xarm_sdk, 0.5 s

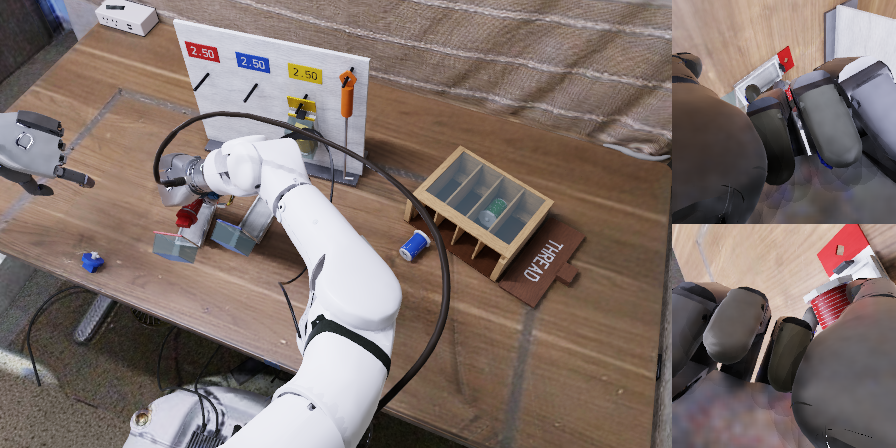R 562 126 72, 42 10 -90, 8 -99 -7, 28, tips -14 -148 234, -12 -183 235, 4 -138 136, 28 -137 128, 37 -151 114. L 446 289 184, 28 19 -94, 58 -82 1, 43, tips -58 142 222, -55 192 223, -24 140 125, -1 144 121, 16 150 113. Camera 84 -330 901, 52 18 -84, 33 -94 0
right.set_servo_cartesian([562.4, 125.8, 72.0, -175.5, -25.3, 2.6])
right.set_gripper_position(258)
right.move_thumb(-13.6, -148.5, 234.5)
right.move_index(-11.6, -183.4, 235.3)
right.move_middle(3.6, -138.4, 135.9)
right.move_ring(28.3, -136.7, 127.7)
right.move_little(36.5, -150.9, 113.9)
left.set_servo_cartesian([445.7, 288.5, 184.4, 179.6, -19.8, 35.4])
left.set_gripper_position(384)
left.move_thumb(-58.1, 142.1, 222.5)
left.move_index(-55.2, 192.5, 223.2)
left.move_middle(-24.3, 140.5, 124.7)
left.move_ring(-0.7, 144.1, 121.2)
left.move_little(16.1, 150.3, 113.3)

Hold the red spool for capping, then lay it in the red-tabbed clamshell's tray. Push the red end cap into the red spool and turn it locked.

right.set_servo_cartesian([562.9, 136.8, 57.4, -179.3, -26.6, 7.6])
right.set_gripper_position(0)
right.move_thumb(-13.6, -148.2, 234.6)
right.move_index(-11.5, -183.1, 235.2)
left.set_servo_cartesian([444.9, 290.2, 182.7, 180.0, -20.0, 35.3])
left.set_gripper_position(409)
left.move_thumb(-58.1, 142.3, 222.4)
left.move_index(-55.1, 192.2, 223.1)
left.move_little(16.1, 150.4, 113.2)
